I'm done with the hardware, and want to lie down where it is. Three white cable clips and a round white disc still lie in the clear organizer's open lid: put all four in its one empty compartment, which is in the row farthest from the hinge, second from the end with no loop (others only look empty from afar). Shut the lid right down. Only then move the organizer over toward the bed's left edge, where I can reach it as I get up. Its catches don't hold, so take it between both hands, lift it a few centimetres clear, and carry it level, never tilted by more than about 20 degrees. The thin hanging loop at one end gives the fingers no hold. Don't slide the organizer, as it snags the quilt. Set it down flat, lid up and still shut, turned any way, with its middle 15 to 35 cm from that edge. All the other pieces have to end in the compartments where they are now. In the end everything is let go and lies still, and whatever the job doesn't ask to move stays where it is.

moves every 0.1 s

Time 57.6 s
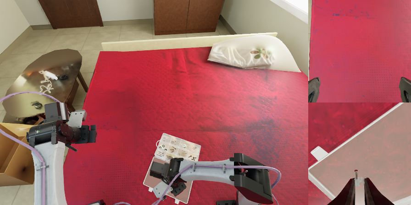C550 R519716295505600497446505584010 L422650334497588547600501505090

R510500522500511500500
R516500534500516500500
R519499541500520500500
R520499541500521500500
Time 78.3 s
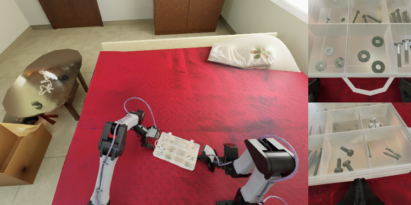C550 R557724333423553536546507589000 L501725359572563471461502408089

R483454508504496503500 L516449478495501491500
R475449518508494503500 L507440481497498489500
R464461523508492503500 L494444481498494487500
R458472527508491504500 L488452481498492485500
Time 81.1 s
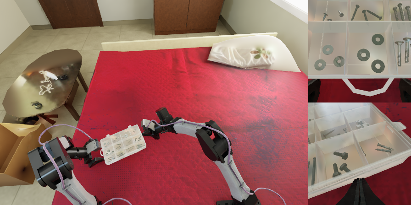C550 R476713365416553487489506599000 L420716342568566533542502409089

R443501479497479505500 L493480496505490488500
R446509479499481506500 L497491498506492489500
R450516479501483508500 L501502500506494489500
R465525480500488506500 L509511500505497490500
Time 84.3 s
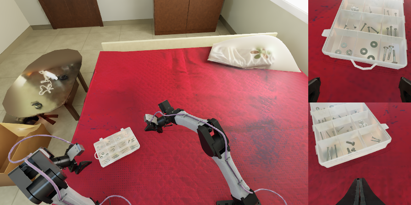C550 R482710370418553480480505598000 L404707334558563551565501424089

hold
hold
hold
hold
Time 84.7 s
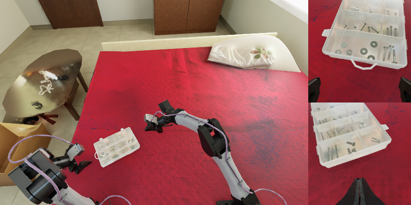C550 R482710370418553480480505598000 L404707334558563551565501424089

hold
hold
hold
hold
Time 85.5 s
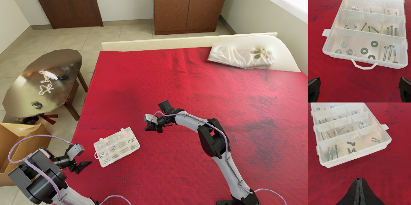C550 R482710370418553480480505598000 L404707334558563551565502424089

hold
hold
hold
hold
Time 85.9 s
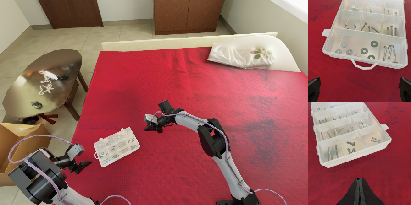C550 R482710370418553480480505598000 L404707334558563551565501424089

done
